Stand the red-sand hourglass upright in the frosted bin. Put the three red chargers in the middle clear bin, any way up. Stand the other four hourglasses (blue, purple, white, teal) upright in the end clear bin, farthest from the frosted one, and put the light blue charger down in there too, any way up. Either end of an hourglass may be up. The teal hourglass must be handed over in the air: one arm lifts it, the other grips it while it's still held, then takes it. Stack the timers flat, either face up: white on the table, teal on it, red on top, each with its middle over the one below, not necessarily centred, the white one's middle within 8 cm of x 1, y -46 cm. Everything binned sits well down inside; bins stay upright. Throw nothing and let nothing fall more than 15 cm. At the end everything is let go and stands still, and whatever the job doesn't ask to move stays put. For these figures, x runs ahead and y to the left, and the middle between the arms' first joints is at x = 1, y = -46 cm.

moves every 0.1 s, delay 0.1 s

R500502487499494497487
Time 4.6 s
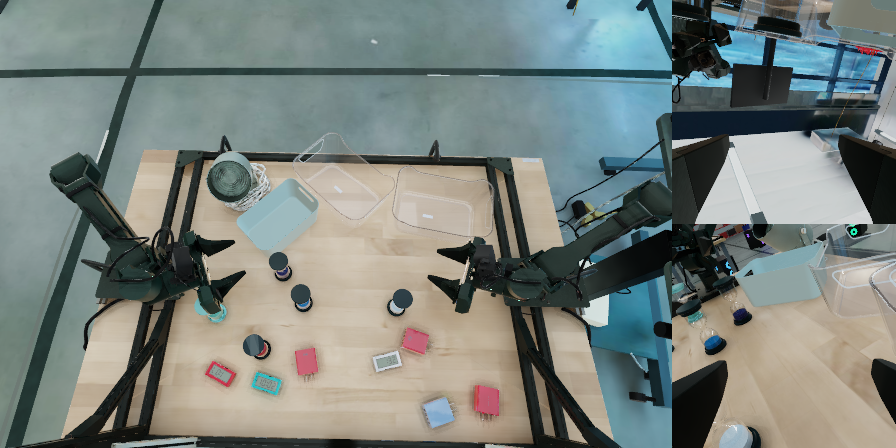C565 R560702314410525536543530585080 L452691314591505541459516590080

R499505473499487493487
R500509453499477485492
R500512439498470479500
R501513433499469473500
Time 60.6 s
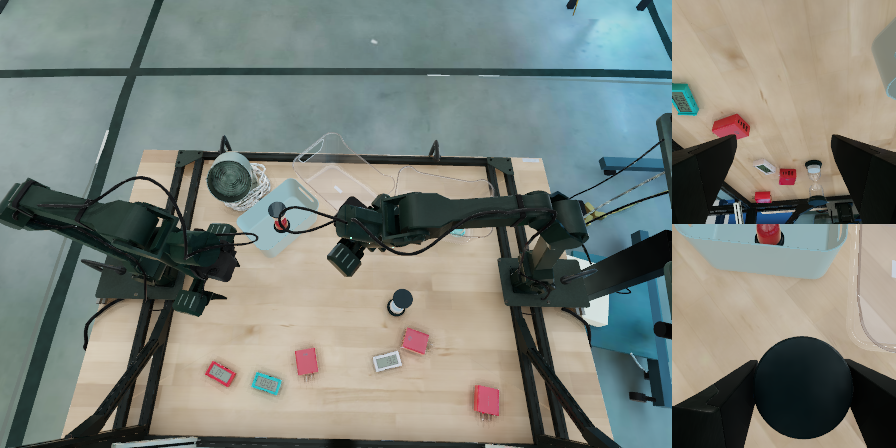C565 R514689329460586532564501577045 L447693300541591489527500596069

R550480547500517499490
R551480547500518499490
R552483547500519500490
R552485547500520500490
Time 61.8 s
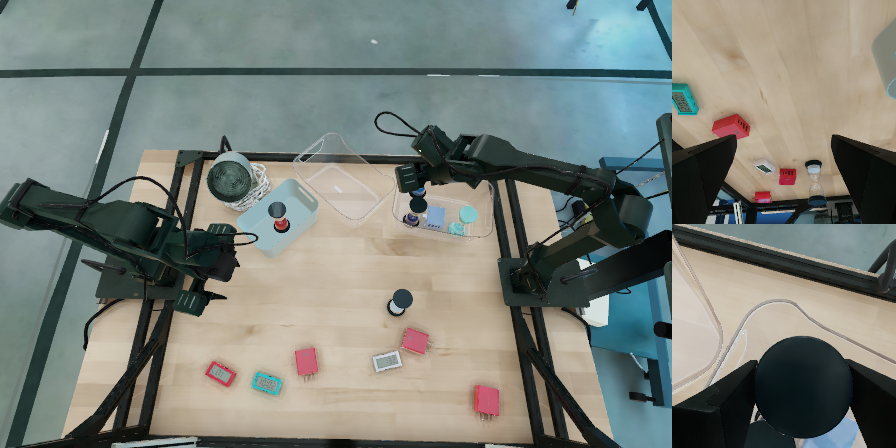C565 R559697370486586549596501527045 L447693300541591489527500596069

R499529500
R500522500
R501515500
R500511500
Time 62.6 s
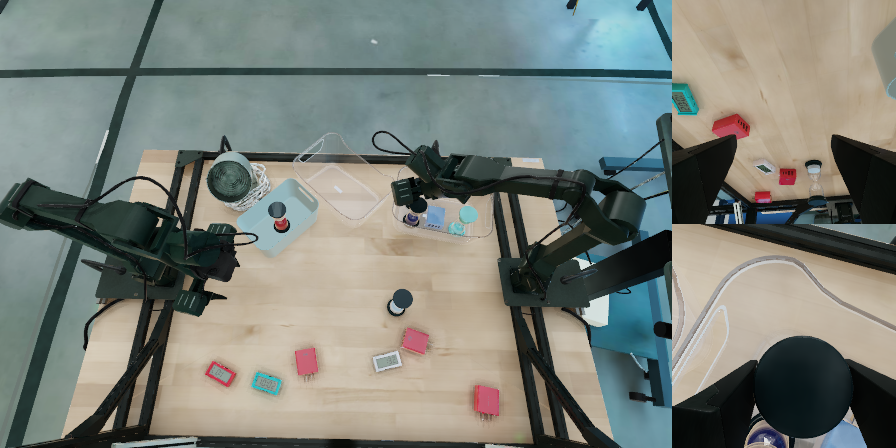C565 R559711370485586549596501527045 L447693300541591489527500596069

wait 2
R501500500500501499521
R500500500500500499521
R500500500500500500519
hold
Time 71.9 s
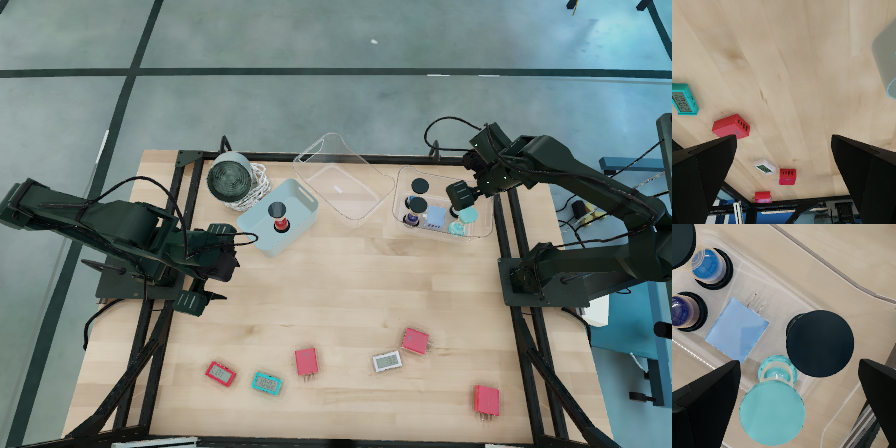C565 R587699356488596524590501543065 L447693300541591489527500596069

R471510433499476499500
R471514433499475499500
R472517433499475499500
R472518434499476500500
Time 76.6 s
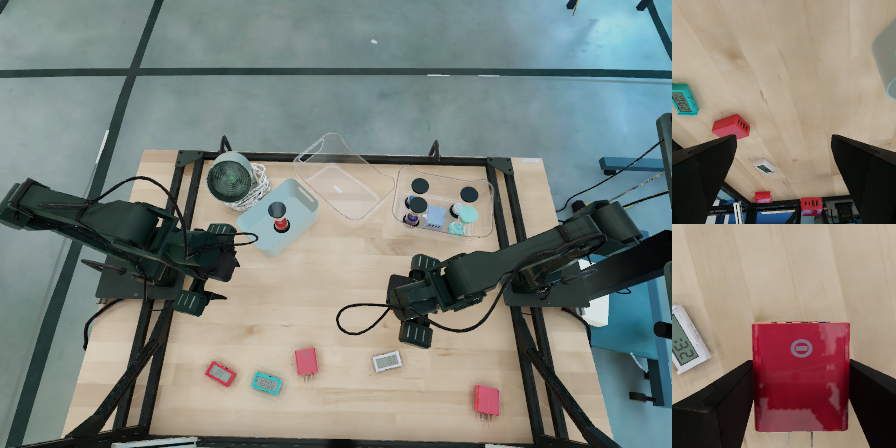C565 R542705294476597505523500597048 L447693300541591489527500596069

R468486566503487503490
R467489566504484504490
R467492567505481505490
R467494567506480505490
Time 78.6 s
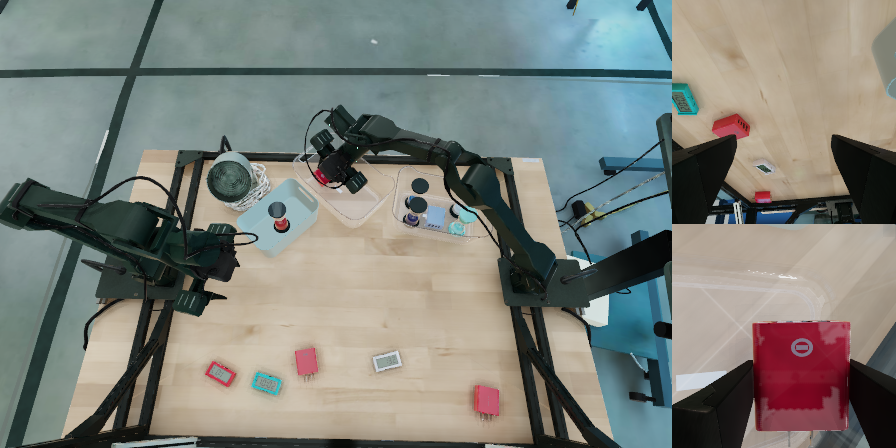C565 R496725389449586502436460566048 L447693300541591489527500596069

hold
hold
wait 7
R500500499500500500519
R500499500500500500519
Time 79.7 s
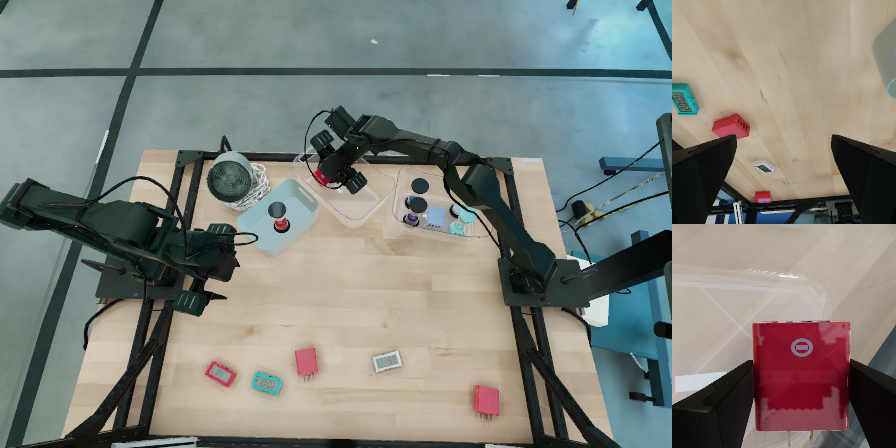C565 R496725389449586502437460566048 L447693300541591489527500596069

R499498500500500500516
hold
hold
hold
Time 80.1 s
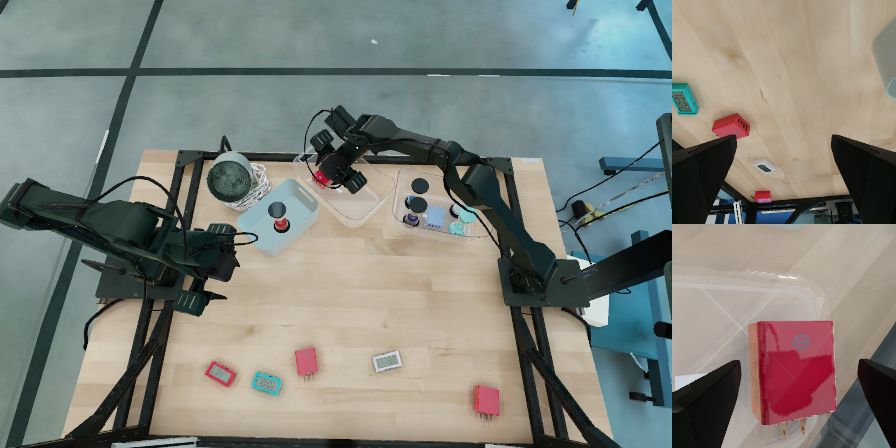C565 R496725389449586502437460566065 L448693300541591489527500596069

hold
R501489500501500501500
R501477500502500503500
R505459491500501503500
R511449483498503501500
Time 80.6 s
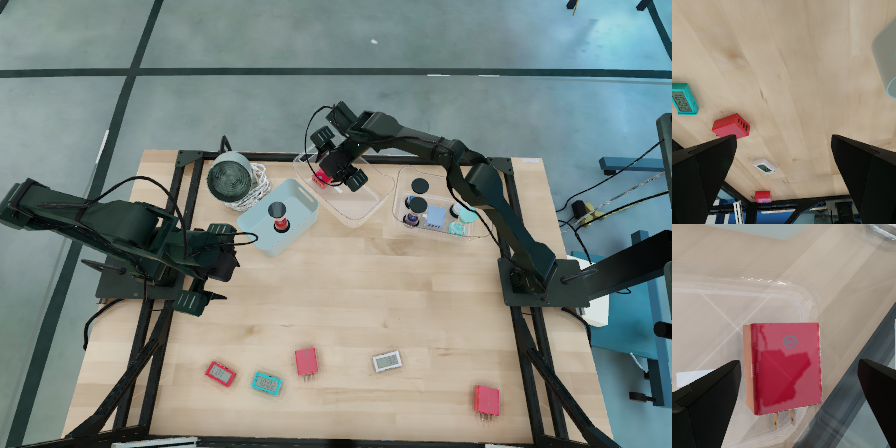C565 R497719388447585503438458566065 L448693300541591489527500596069

R522453466494503496500
R530463452492502491500
R536478443491501490500
R539486441492502491500
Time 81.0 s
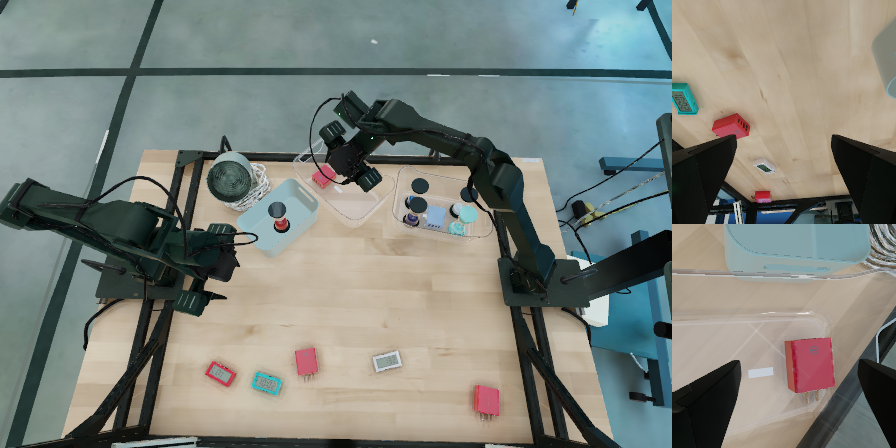C565 R505701374453588498437468571065 L448693300541591489527500596069

R539495440493501492500
R539498439494501492500
R539502439494501492500
R539505439494500491500
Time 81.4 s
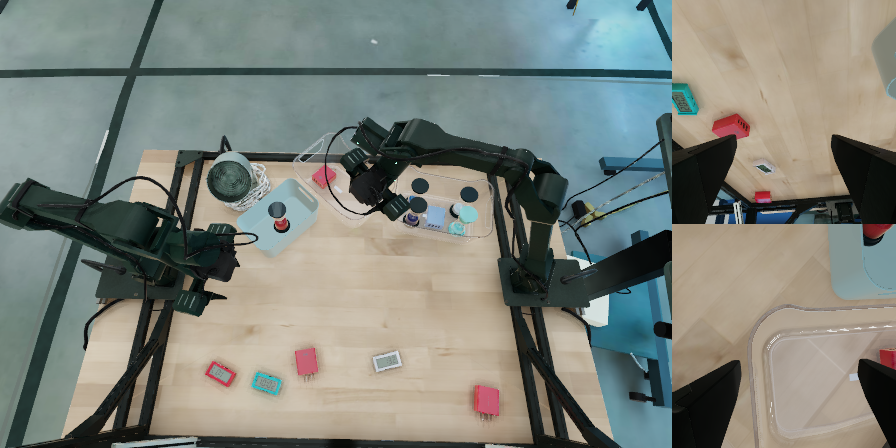C565 R521698349463592490436482574065 L447693300541591489527500596069

R540506440495499490500
R540506439496498490500
R539506438497496490500
R539506439497495489500
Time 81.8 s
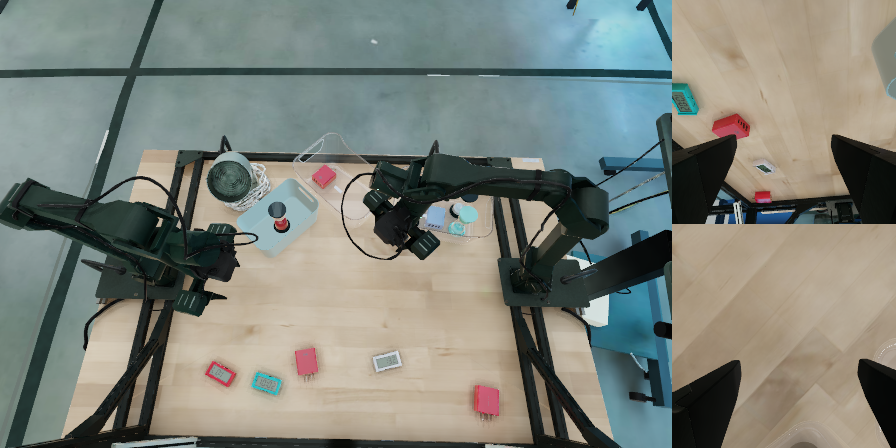C565 R536700325476596483433496574065 L447693300541591489527500596069

R540506440498493488500
R541504439499491489500
R540504440501488490500
R540504440503487490500
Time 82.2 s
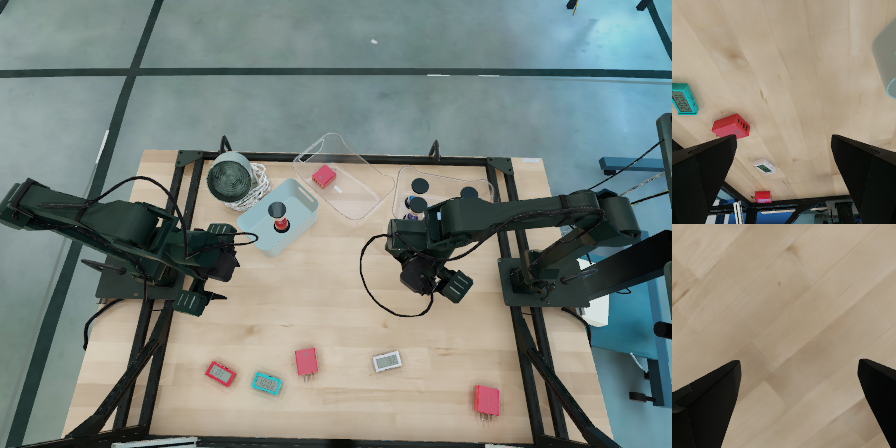C565 R552702300493598480425508566065 L448693300541591489527500596069

R540505440504484491500
R540505440505483492500
R539506440505481493500
R539507440506481494500
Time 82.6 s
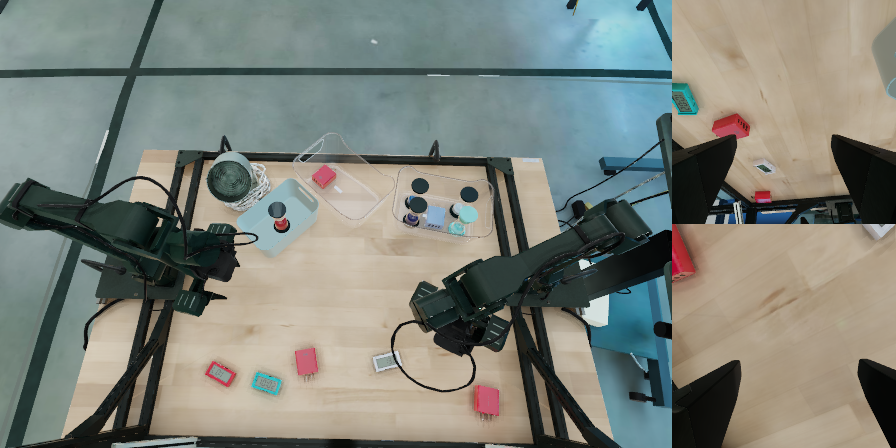C565 R568703275509599486413515548065 L447693300541591489527500596069

R538513442506482495500
R537517443506482497500
R532526450506486498500
R527533457505489499500
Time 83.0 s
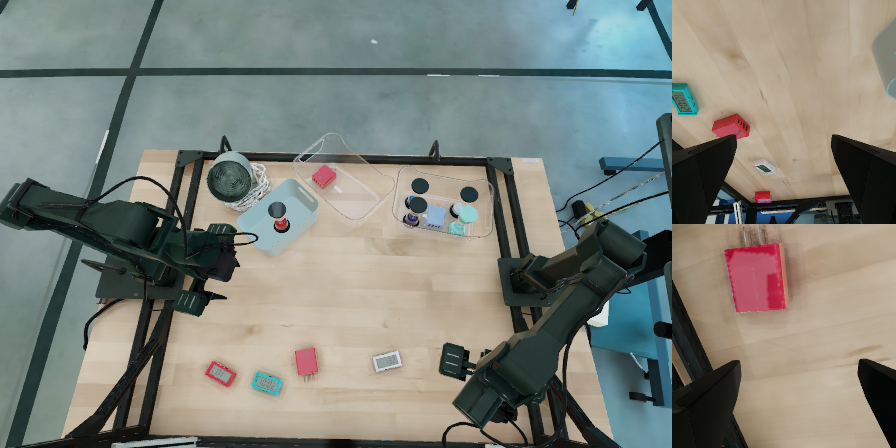C565 R583710252518598498405518526065 L447693300541591489527500596069

R516530474503494499500
R507523486502497500500
R502512495
R501505498
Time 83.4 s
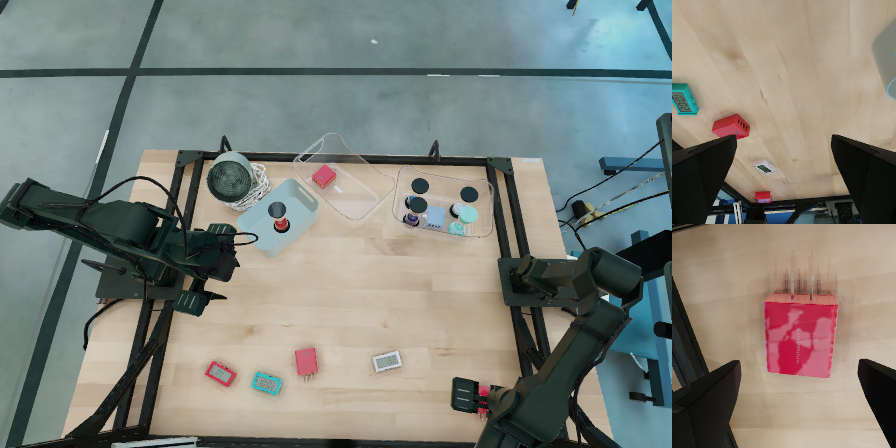C565 R589720242519598504403518519065 L447693300541591489527500596069

hold
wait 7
R501511500500501499500
R502524499501502499500
R502525500
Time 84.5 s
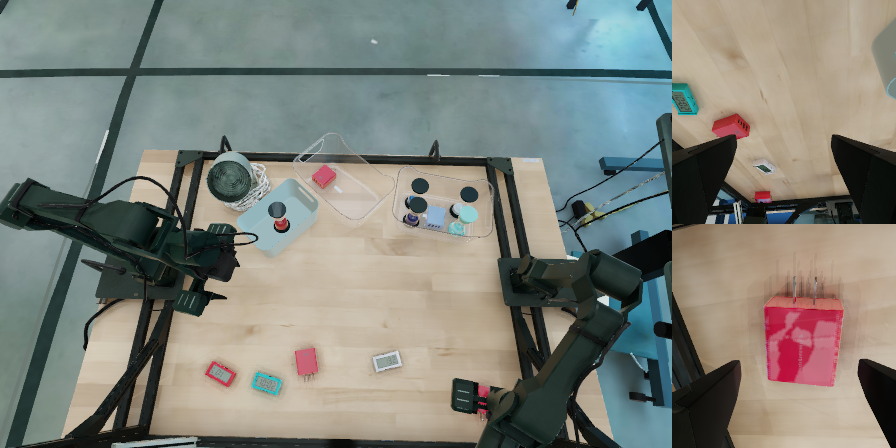C565 R590724242519598505404518520065 L447693300541591489527500596069

R501519500
R501510501
R501503500
hold
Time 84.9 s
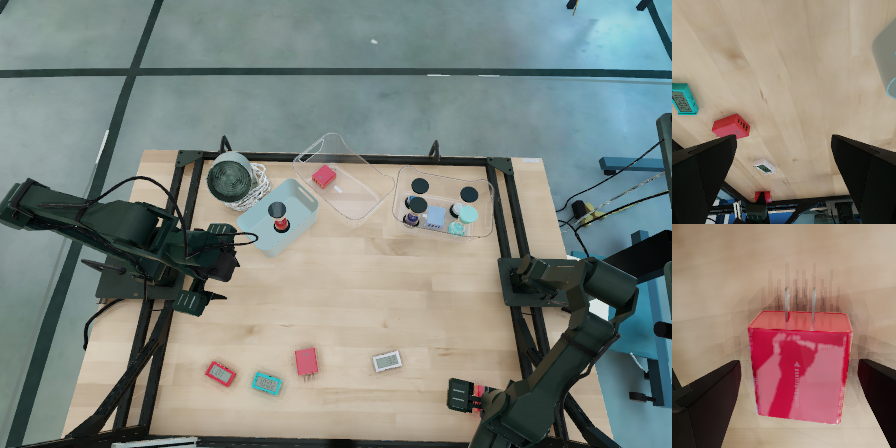C565 R590730242519598505404518522065 L447693300541591489527500596069

hold
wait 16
R500500500500501500460
R499500500500501500460
R500500500500500501460
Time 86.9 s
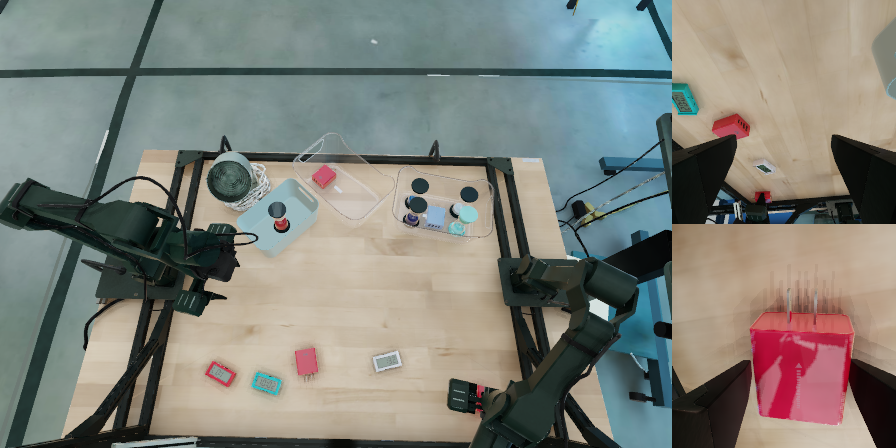C565 R590730242519598505404518522051 L447693300541591489527500596069

R500500500500500501460
R500500500500500500460
R499500500500500500460
R497488506499501500490
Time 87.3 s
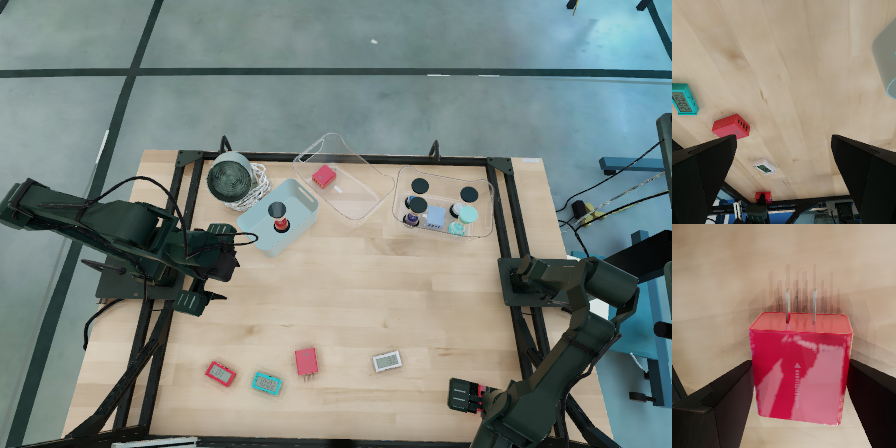C565 R590730242519598505404518522049 L447693300541591489527500596069

R493476513499504500490
R485475528499510500490
R478481541500515500490
R485491528500510500490
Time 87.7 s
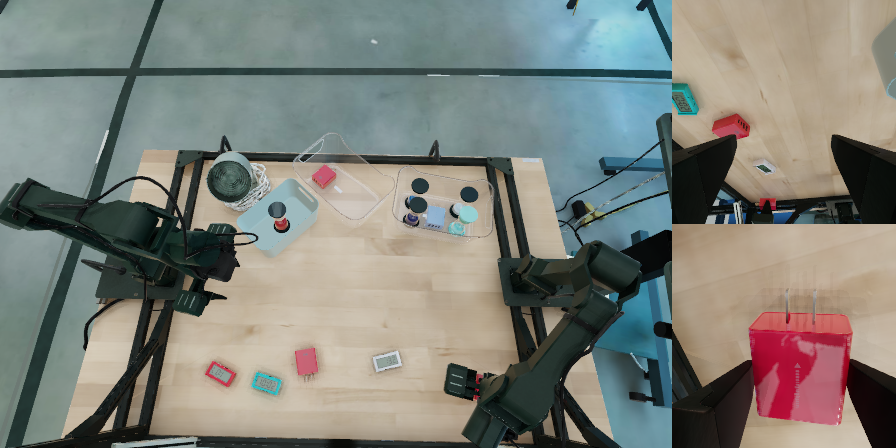C565 R586722250520598502407518531049 L447693300541591489527500596069

R496497509
R503500500
hold
hold
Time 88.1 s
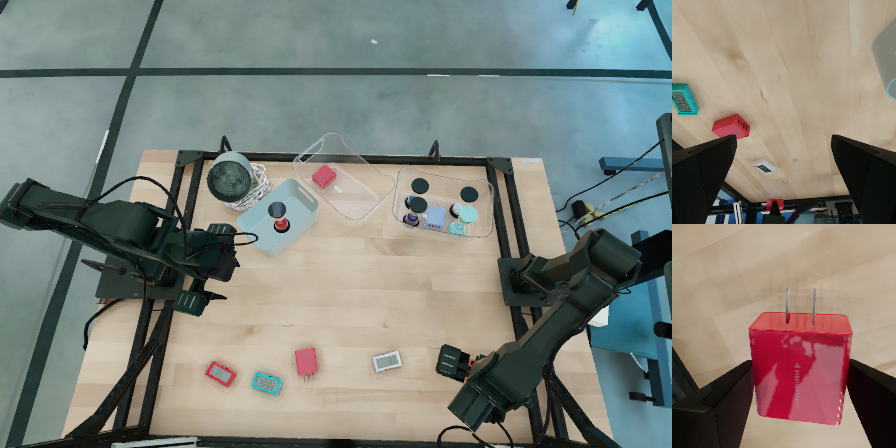C565 R583721255520598501409518536049 L447693300541591489527500596069

hold
R491496515500506501490
R483492529500512501490
R474487548499520501490
R468484559499525501490
R466484565499528501490
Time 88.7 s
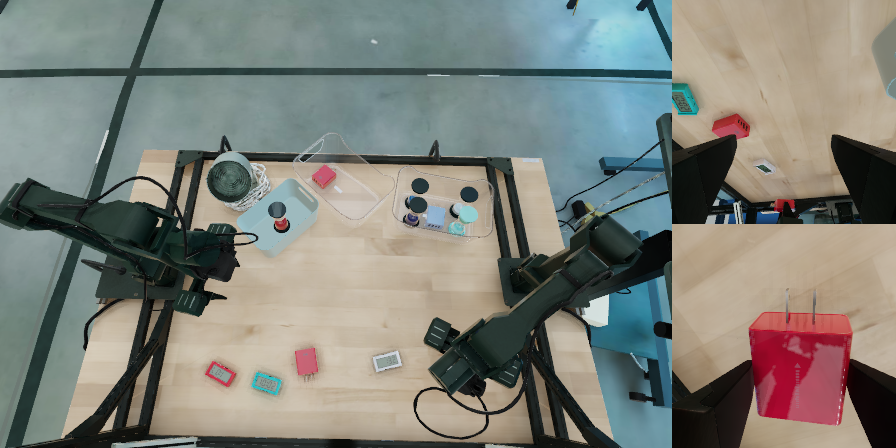C565 R575717268518598496417517554049 L447693300541591489527500596069

R466483564499529502490
R465482564499528503490
R465482564500527503490
R465482565500525502490
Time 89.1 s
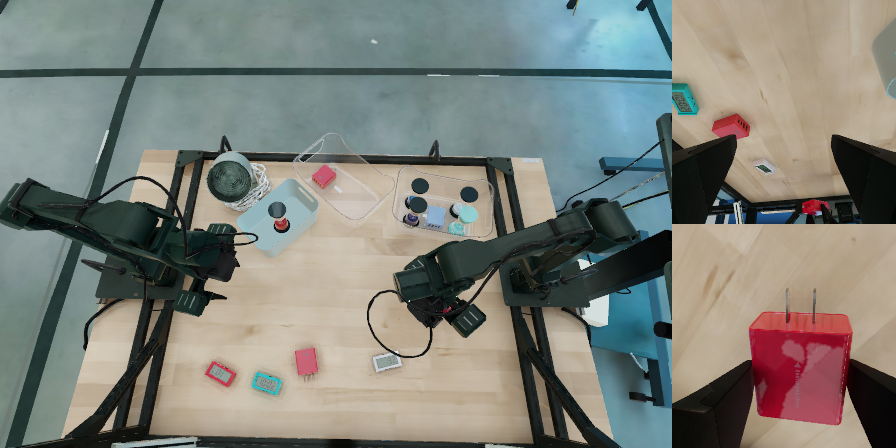C565 R561710294512599489444516582049 L447693300541591489527500596069

R465482564500524502490
R466481563500521503490
R465481564501518503490
R465482564501516504490
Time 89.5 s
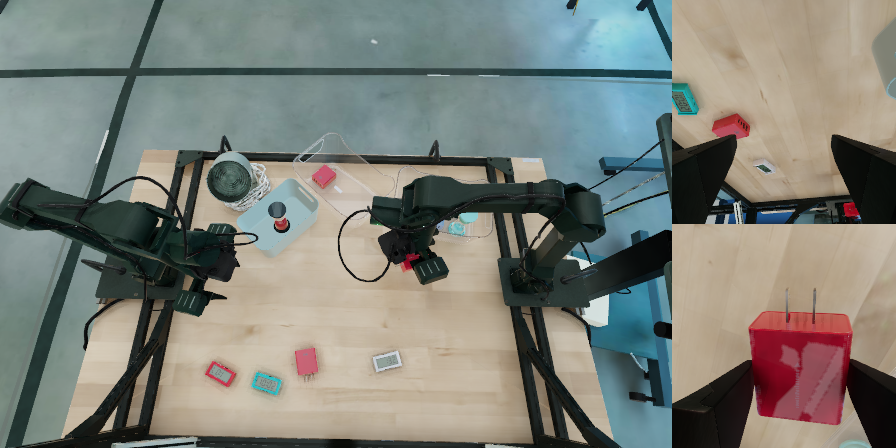C565 R547702321504599486472514595049 L447693300541591489527500596069

R465482564502514506490
R465486565504512509490
R464489565505511512490
R466500562505509510490
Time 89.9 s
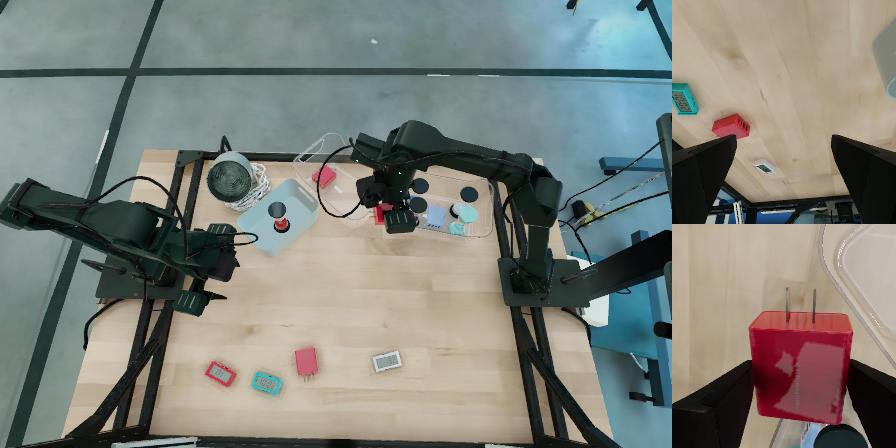C565 R533696347492599490490509599049 L447693300541591489527500596069

R468510559504508507490
R477529539502505503490
R485544524
R492549510497500495490
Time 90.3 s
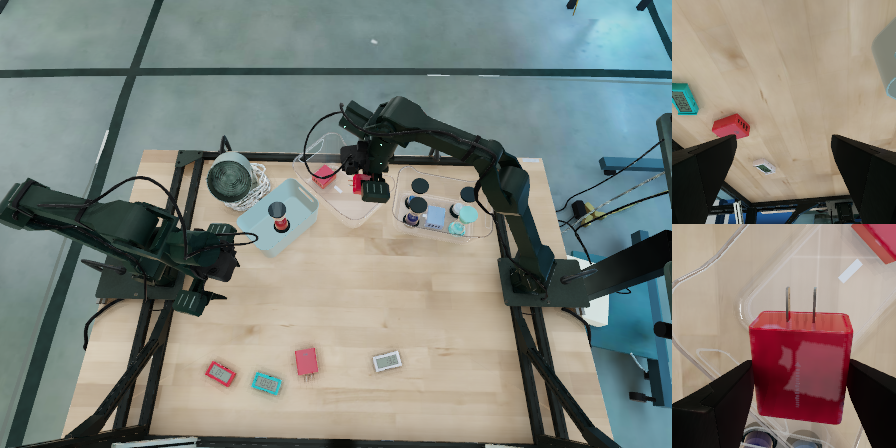C565 R523704367483599496499504600049 L447693300541591489527500596069

R498546505495500490490
R500534500495500491490
R500525499496500493490
R498515500498500496490
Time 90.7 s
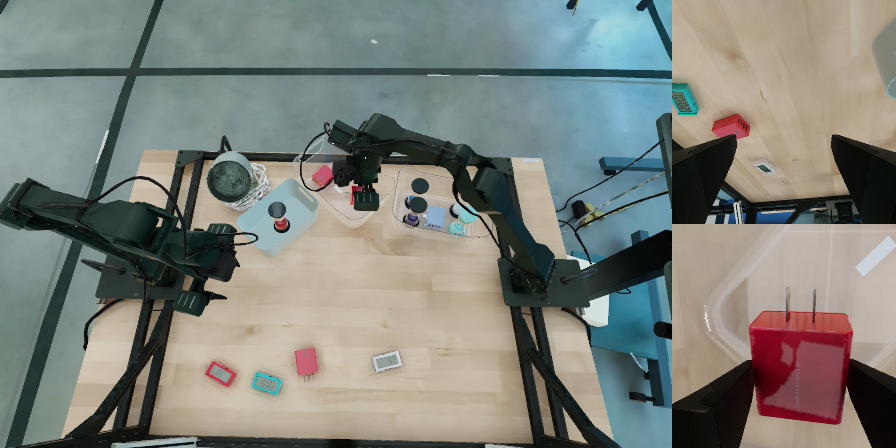C565 R522721368494599490500510600049 L447693300541591489527500596069

R501512500
R500506499
R500503500
hold
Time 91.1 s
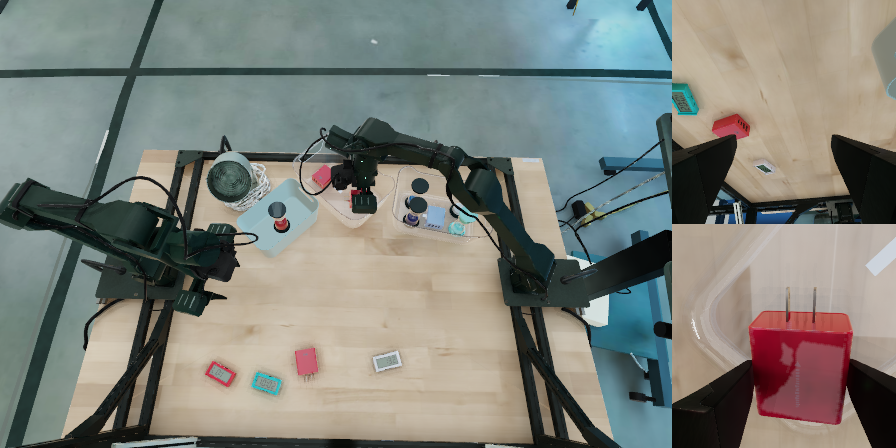C565 R521724368496599489500511599049 L447693300541591489527500596069

hold
hold
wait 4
R501500500500500500517
R500501498500500500517
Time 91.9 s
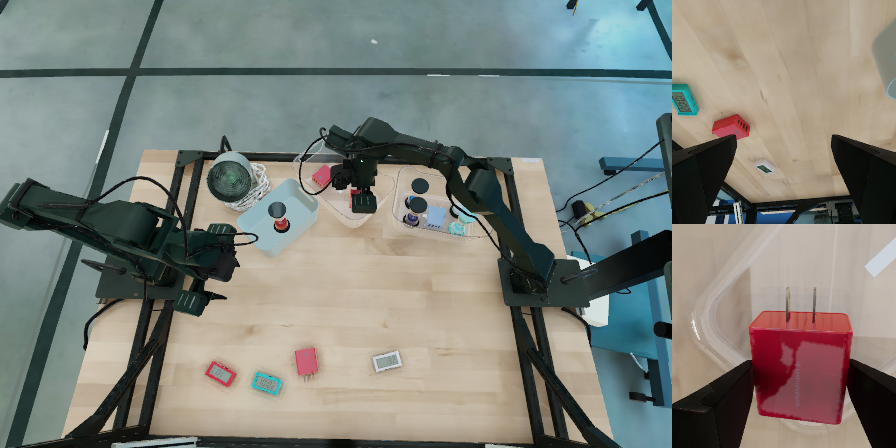C565 R521724368496599489500511599049 L447693300541591489527500596069

R500500500500500500515
hold
hold
hold
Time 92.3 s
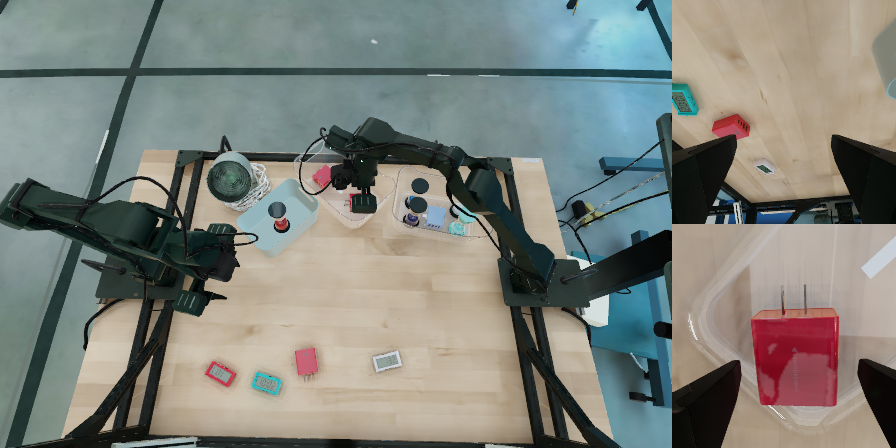C565 R521724368496599489500511599065 L447693300541591489527500596069

hold
R500489499501500502500
R500476500502500505500
R500459498504500508500
R501449495505501509500
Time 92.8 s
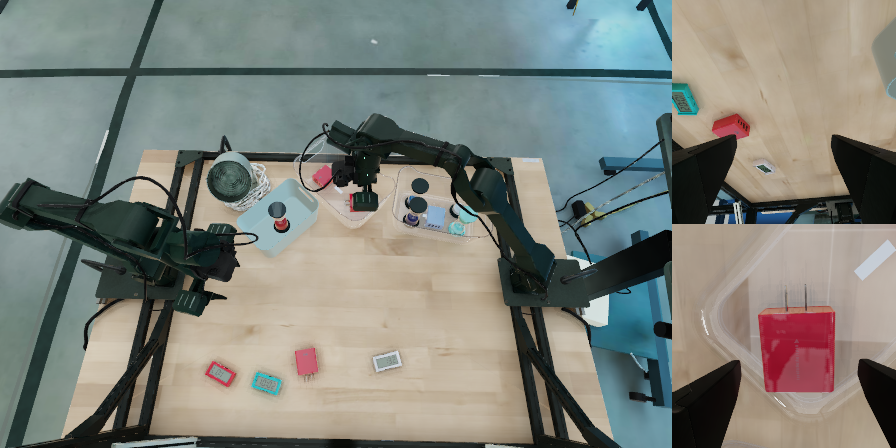C565 R521718368492599491500509600065 L447693300541591489527500596069

R503454480504501505500
R505465465
R508481446499497496500
R509491436498496493500
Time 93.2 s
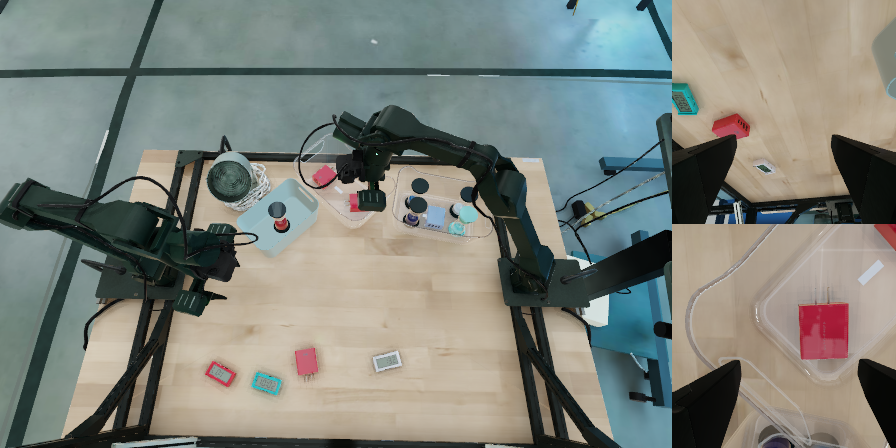C565 R522701358487599495500505600065 L447693300541591489527500596069

R511503430498496491500
R510507431499497493500
R510512432501496496500
R509513432502496499500
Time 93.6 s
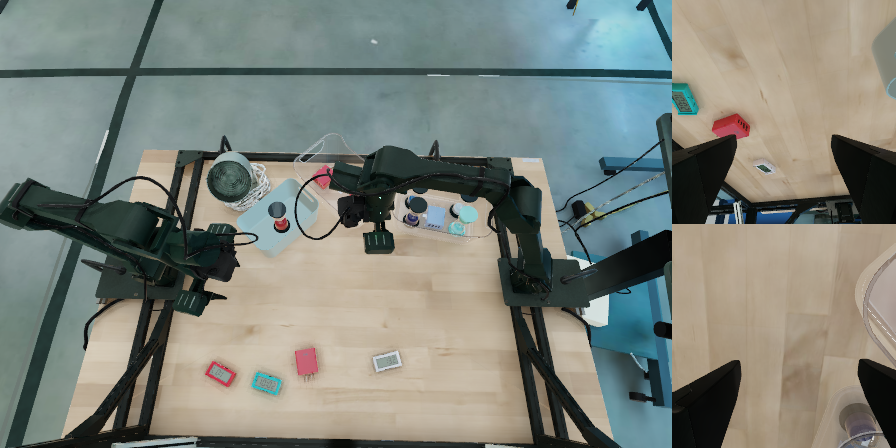C565 R526702331497600493495507600065 L447693300541591489527500596069

R510514432502496501500
R509512432502496502500
R509513431502495502500
R509513432502494502500
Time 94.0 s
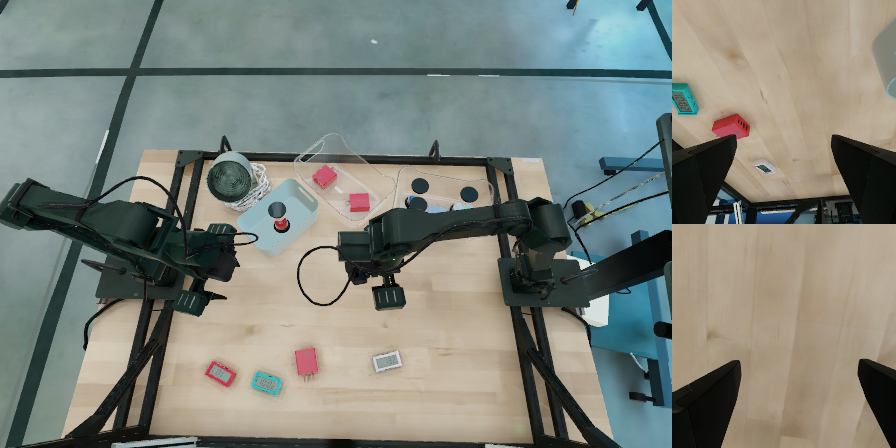C565 R529707303496600496489504599065 L447693300541591489527500596069

R509516433501494502500
R509518433500494502500
R507523441501494502500
R507526448501495501500
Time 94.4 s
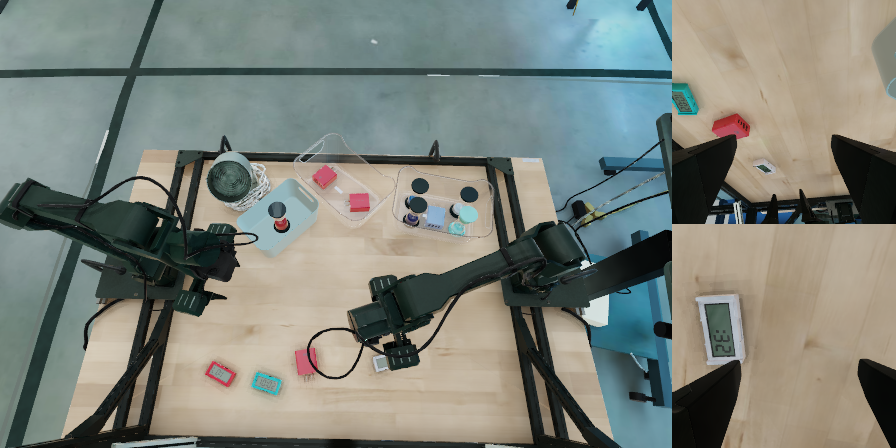C565 R533713276493600497480502598065 L447693300541591489527500596069

R505525466500497500500
R503521481
R501512494
R501504498
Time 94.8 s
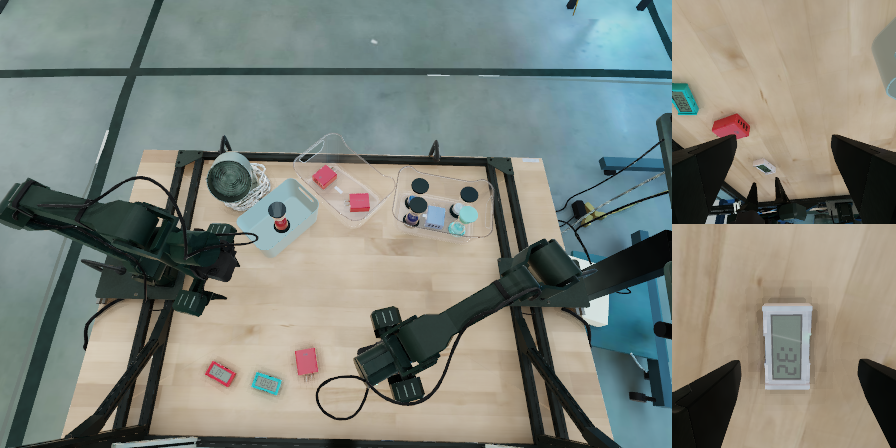C565 R534722264493600497477501597065 L447693300541591489527500596069

hold
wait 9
R500513498
R500526495500501501500
R500527497
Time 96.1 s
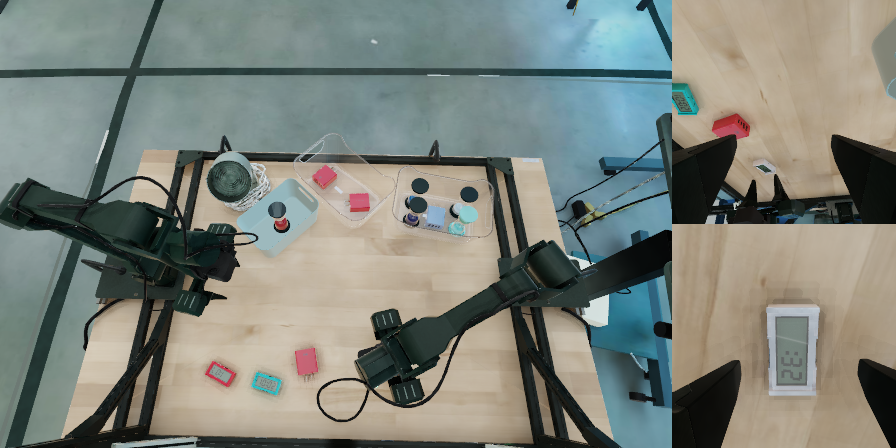C565 R534726263493600497477501597065 L447693300541591489527500596069

R500520500
R500510500
R500505501
hold
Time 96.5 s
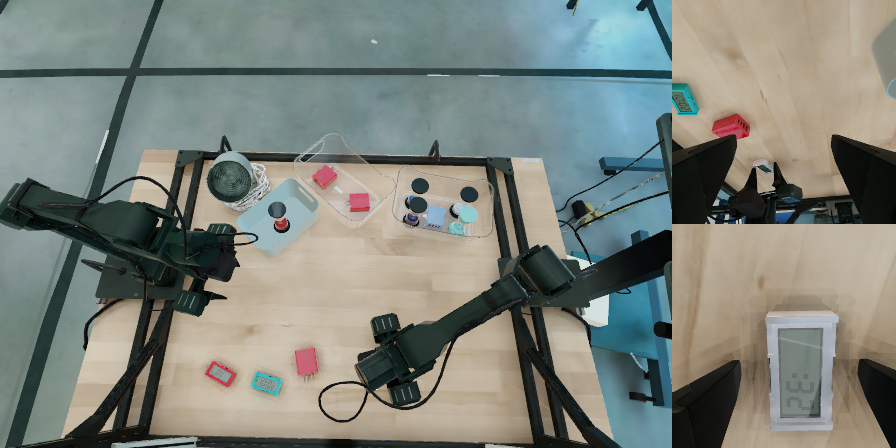C565 R535733263492600497478501597065 L447693300541591489527500596069

hold
R500500501500500500460
R500500500500500500460
R500501500500500500460
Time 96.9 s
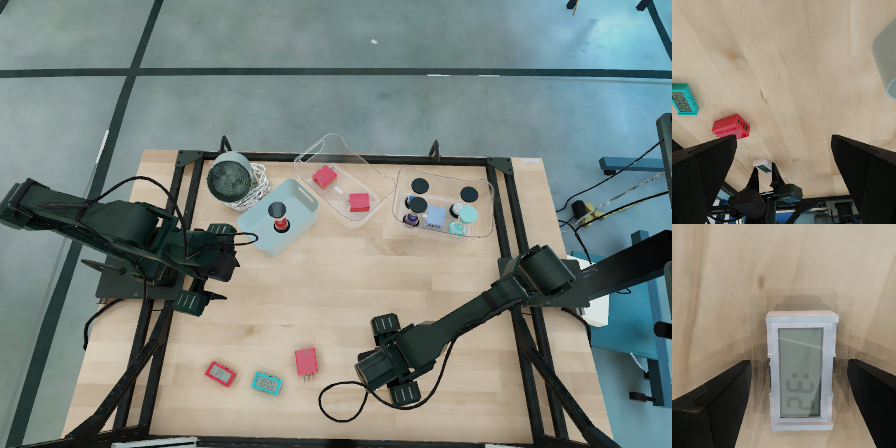C565 R535733263492600497478501597043 L447693300541591489527500596069

R500500501500500500466
R500500500500500500468
R500500500500500500468
R500500500500500500468
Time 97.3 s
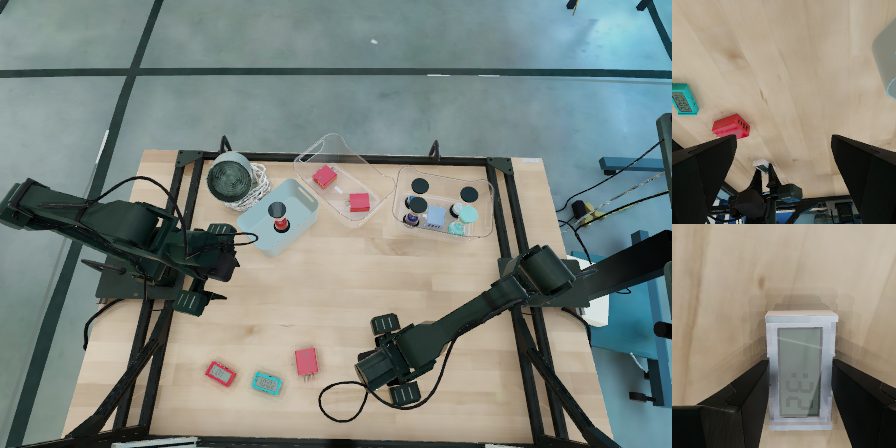C565 R535733263492600497478501597033 L447693300541591489527500596069

R500493501
R498483501
R495480508
R491480513500501500490
R492488510
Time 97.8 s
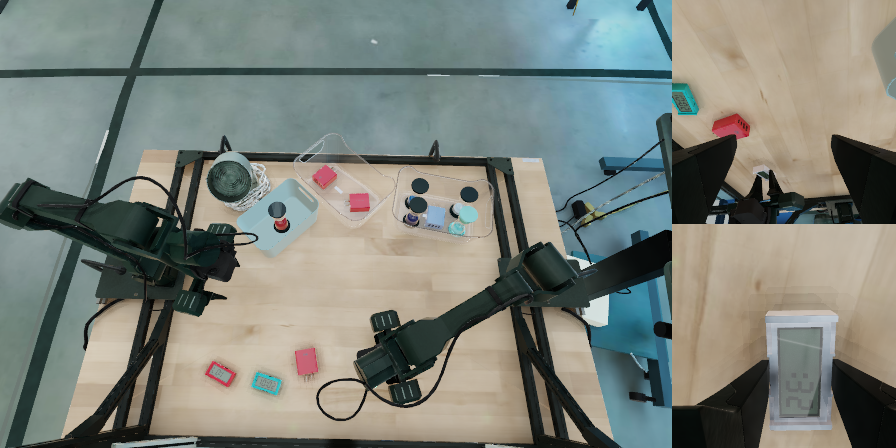C565 R533727265492600498478501597033 L447693300541591489527500596069

R497495502
hold
hold
hold
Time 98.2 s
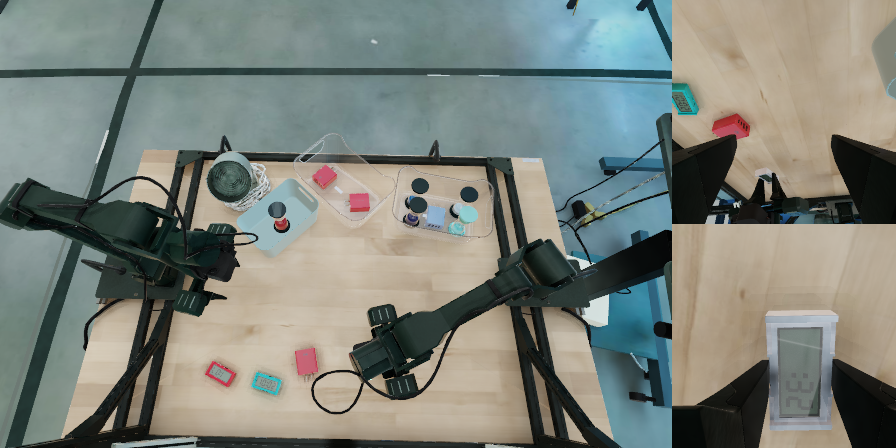C565 R532724266492600498478501598033 L447693300541591489527500596069

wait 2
R490498515500502500490
R479494529500503500490
R465497548501504500490
R458500555500503500490
R456503561
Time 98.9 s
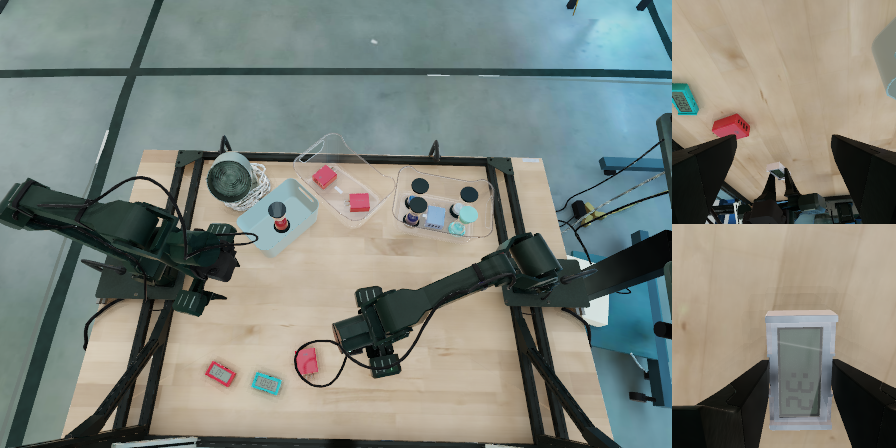C565 R522723280492600498483500598033 L447693300541591489527500596069

R455503561500502501490
R463505550
R470507541501502500490
R481511525
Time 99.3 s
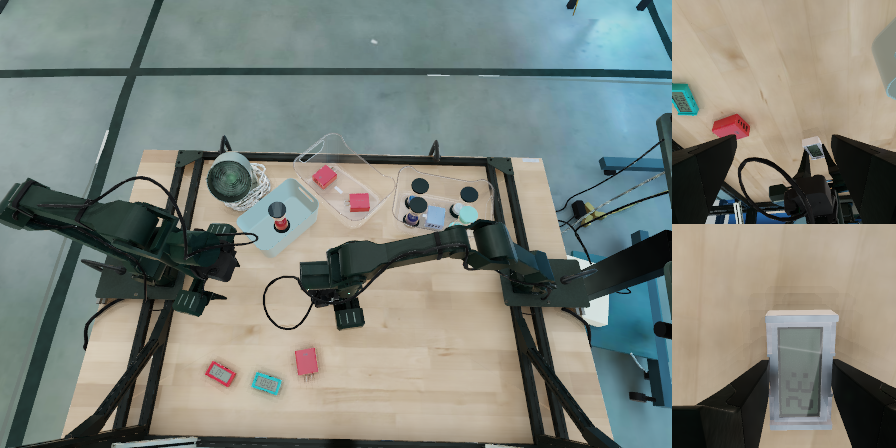C565 R506726302492600498486500599033 L447693300541591489527500596069

R489515514
R496515505
R498512502
R499506500
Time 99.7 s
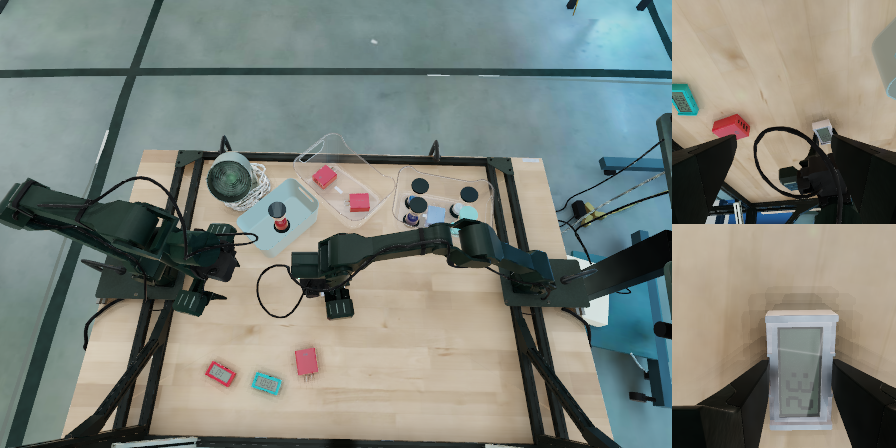C565 R502731307492600499486500599033 L447693300541591489527500596069

R500502500
hold
hold
hold
R500500499500500501533
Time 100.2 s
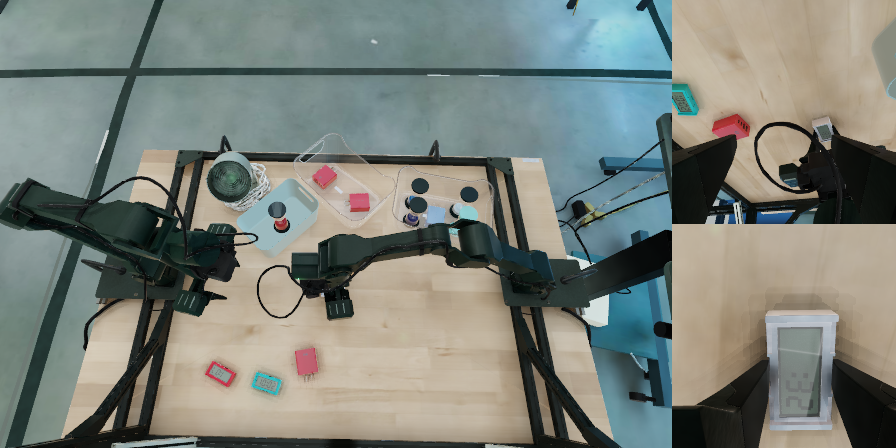C565 R502732307492600499486500599033 L447693300541591489527500596069

R500500499500500501533
R500501499500500500529
R499500501500500500510
hold
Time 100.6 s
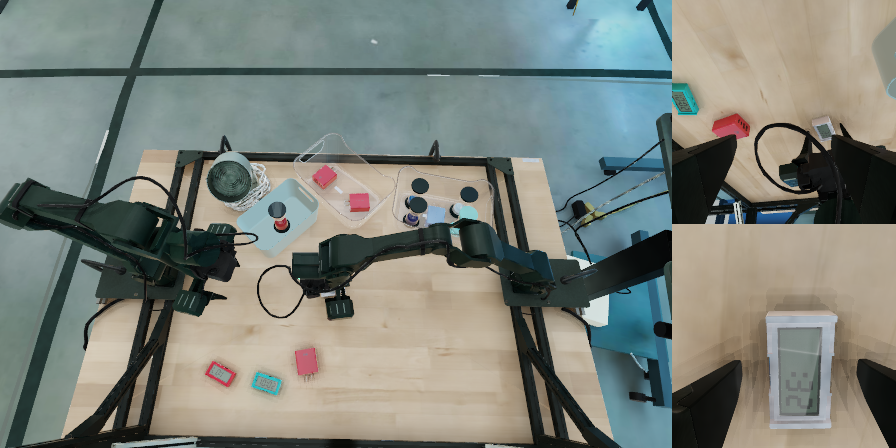C565 R502732307491600499486500599064 L447693300541591489527500596069

hold
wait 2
R501488499 L507503493502504502500
R502476500 L514506487504508503500
R516466499499500502500 L526513475509517506500
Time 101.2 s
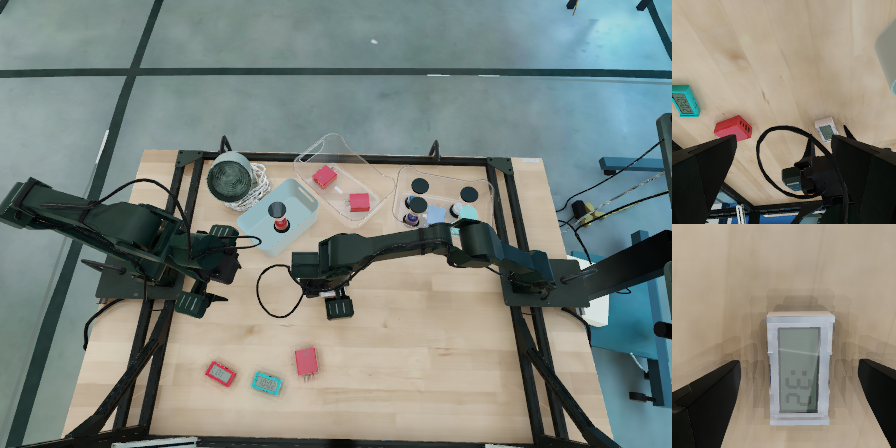C565 R502729307492600499486500599065 L449694298539591489530499595069

R529461499499501504500 L535517467514523508500
R547466498499502507500 L539518464517528510500
R558471497500502509500 L538518465518529512500
R565475496499501510500 L534516468516527511500
